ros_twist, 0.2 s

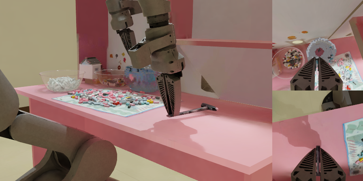R 409 -382 28, 20 -5 -98, 18 98 -2, 13. L 625 28 146, 27 -13 -95, -19 -98 8, 10. Camera -276 -986 258, 66 73 -19, 74 -67 0

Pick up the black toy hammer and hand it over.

right_twist: {linear: {x: -0.001, y: 0.000, z: 0.008}, angular: {x: 0.00, y: 0.00, z: 0.00}}
right_gripper: {position: 0.000}
left_twist: {linear: {x: 0.054, y: -0.040, z: -0.061}, angular: {x: -0.03, y: -0.02, z: 0.04}}
left_gripper: {position: 0.006}
